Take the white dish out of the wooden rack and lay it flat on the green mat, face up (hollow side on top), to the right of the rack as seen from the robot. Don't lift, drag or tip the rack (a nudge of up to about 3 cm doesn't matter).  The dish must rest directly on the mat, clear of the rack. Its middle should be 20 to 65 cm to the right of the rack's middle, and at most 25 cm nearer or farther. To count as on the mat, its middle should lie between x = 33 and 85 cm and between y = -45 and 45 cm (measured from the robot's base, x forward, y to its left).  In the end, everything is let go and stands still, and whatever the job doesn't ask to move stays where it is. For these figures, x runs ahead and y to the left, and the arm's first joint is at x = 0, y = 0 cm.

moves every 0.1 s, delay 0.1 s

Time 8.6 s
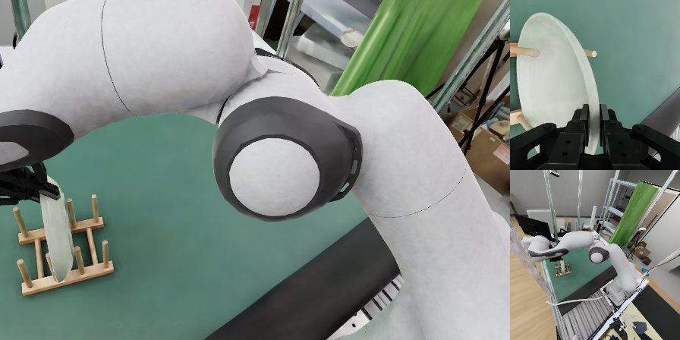C544 R444632351560575527568434532008e519553322

R505500501
R505500501
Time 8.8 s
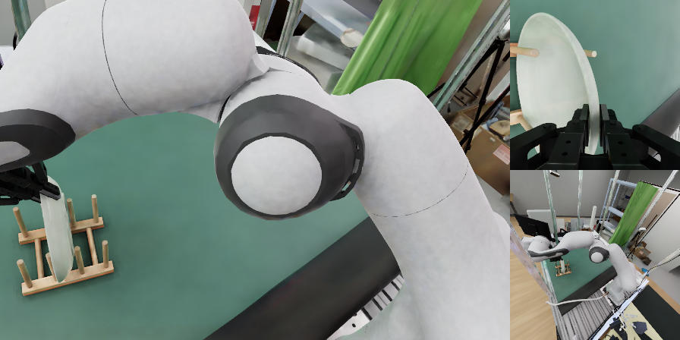C544 R444632351560576527568434532008e519553322

R505500501
R504500501
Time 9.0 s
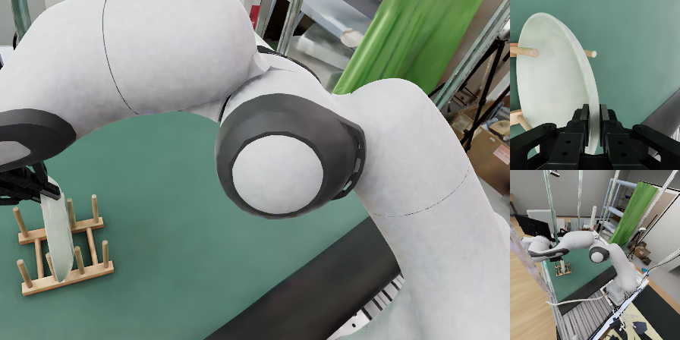C544 R445632351560576527568435533008e519553322

R504500501
R504500501
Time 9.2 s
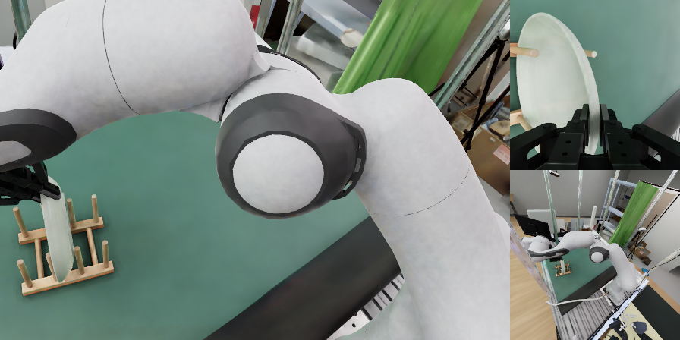C544 R445632351560576527568435533008e519552322

R504500501
R504500501
R504500501
R504500501
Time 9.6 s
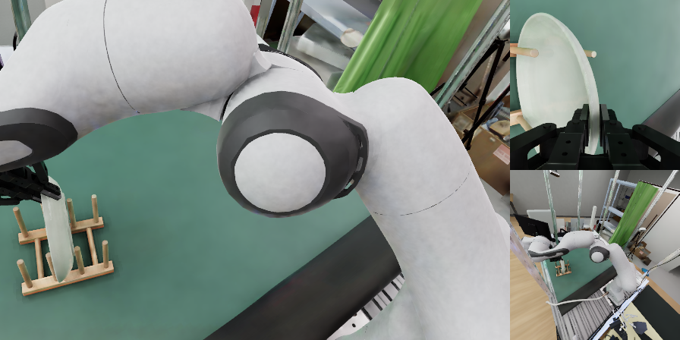C544 R445632351559576527569435532008e520552322

R503500501
R503500500
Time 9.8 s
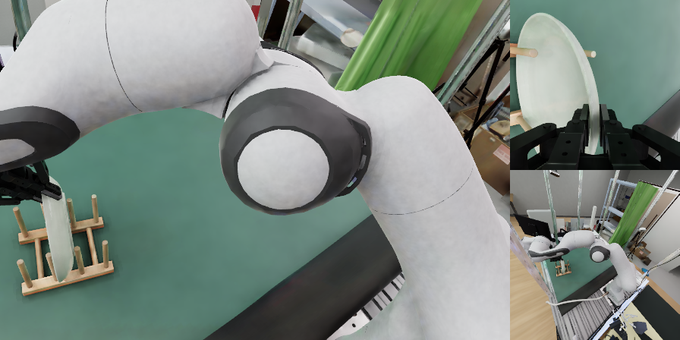C544 R445632351559576527569435532008e520551322

R502500500
R502500501
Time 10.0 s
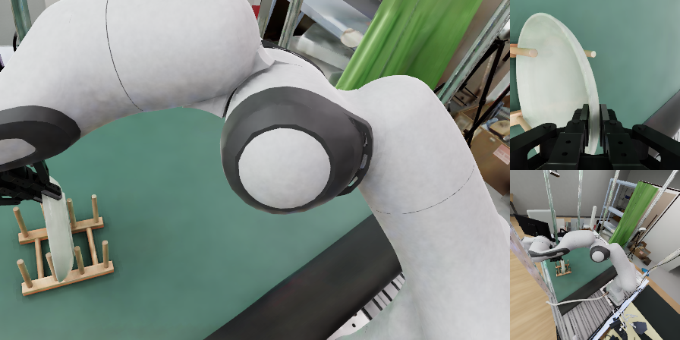C544 R445632351559576527569435532008e520551322

R502500501
R502500501
R502500501
R502500501
R502500501
R502500501
R495497497502500495491
R488494494504500491491
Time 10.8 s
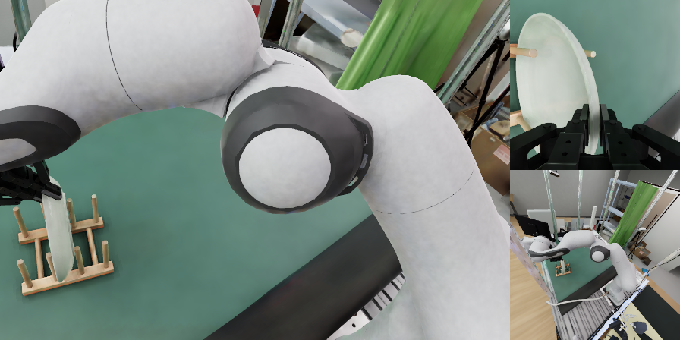C544 R445632351559576527569435532008e520552322

R488487494504500491491
R487481494503499493491
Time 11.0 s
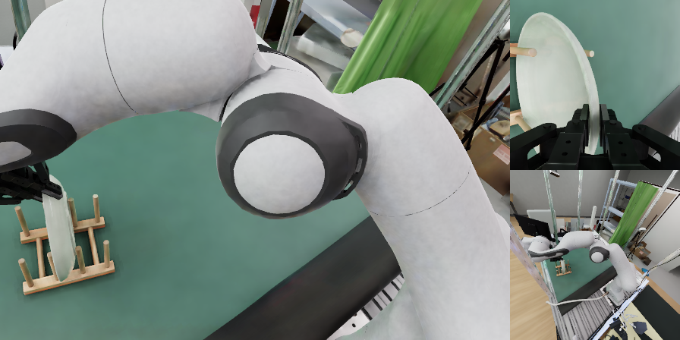C544 R445631351561574528567433530008e519554321

R489472495501499495491
R492462497500499497491
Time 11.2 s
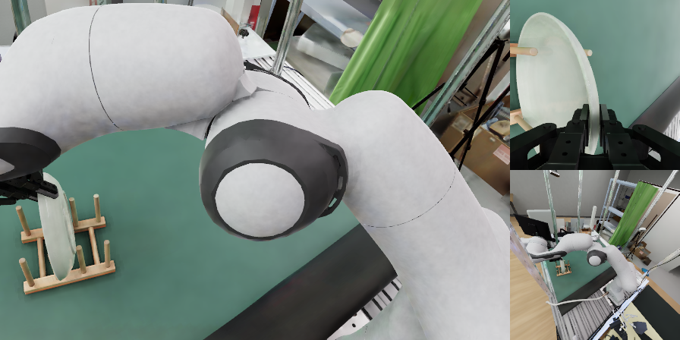C544 R444630350563572529566430529008e516558319

R494450499
R495443499
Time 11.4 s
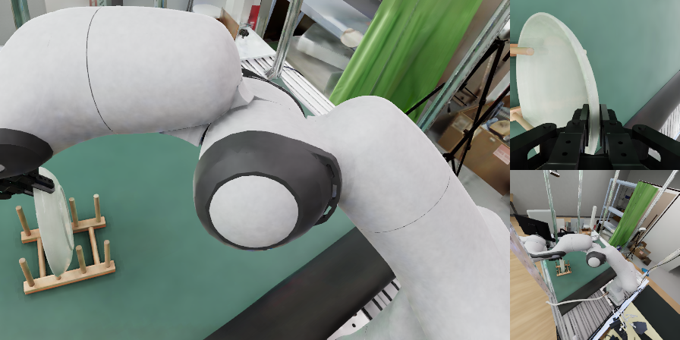C544 R443624350564571529566430528008e516559317

R502437500498498502491
R503451498498498502491
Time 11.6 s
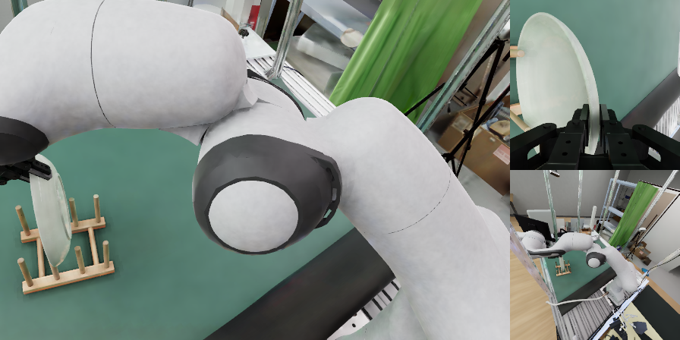C544 R443618351564572529566430528008e516559317

R512446500496498506491
R513459498495498504491
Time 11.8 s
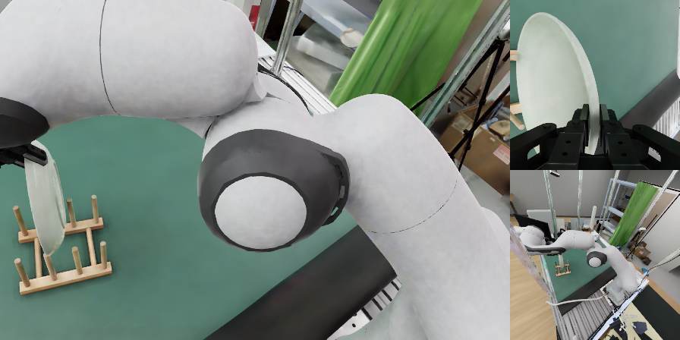C544 R442610352561574529569433528008e518554317

R512471497496497502491
R508484496497497500491
